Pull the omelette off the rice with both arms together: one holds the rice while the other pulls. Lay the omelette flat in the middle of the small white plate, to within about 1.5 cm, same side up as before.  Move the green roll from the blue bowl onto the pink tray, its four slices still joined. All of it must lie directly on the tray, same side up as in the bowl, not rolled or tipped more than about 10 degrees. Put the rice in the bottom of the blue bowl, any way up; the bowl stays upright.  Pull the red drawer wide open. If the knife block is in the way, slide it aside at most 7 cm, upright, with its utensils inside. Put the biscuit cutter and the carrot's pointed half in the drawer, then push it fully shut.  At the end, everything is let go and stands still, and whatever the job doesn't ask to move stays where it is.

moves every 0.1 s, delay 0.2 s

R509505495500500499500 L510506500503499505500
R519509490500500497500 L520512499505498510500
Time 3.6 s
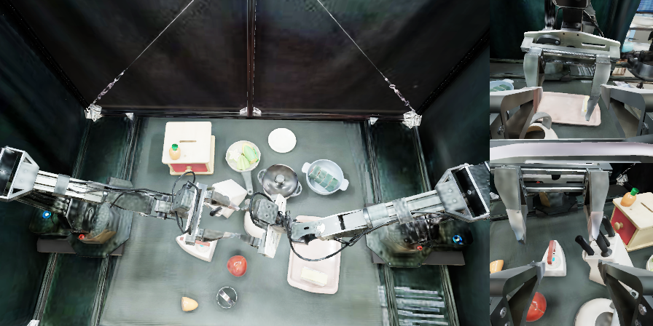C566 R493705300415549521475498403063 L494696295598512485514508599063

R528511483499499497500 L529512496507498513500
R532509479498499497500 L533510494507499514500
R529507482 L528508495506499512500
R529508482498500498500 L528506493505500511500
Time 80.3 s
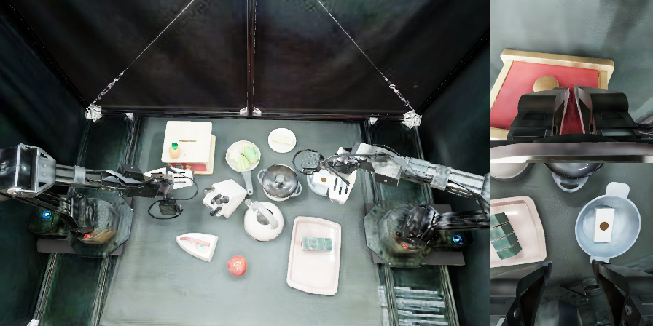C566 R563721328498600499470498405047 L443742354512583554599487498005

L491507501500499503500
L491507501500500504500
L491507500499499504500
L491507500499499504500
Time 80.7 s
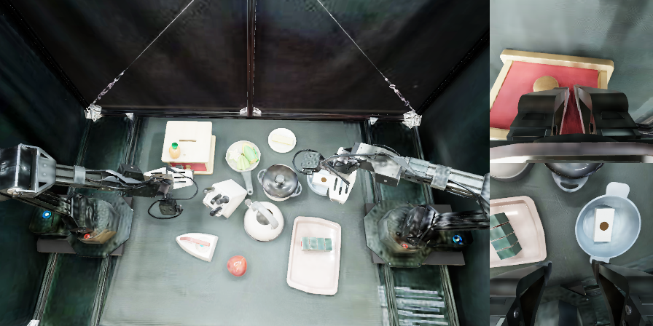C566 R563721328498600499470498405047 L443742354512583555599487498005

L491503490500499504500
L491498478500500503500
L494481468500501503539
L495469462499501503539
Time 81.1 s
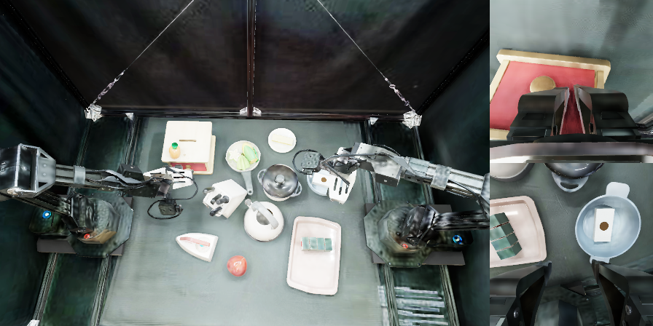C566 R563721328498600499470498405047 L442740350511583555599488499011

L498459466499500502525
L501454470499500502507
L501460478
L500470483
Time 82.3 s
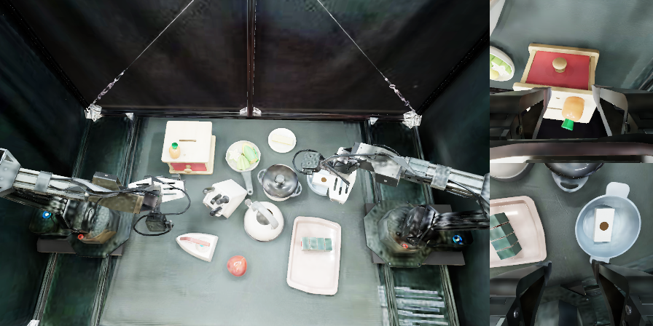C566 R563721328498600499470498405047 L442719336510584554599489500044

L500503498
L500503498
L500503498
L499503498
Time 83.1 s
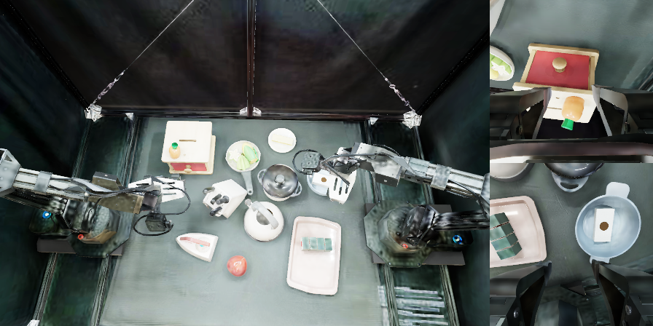C566 R563721328498600499470498405047 L442719336510584554599489500044

L499503499
L500503498
L499503498
L500503498
L500503498
L500503498
L500503498
done
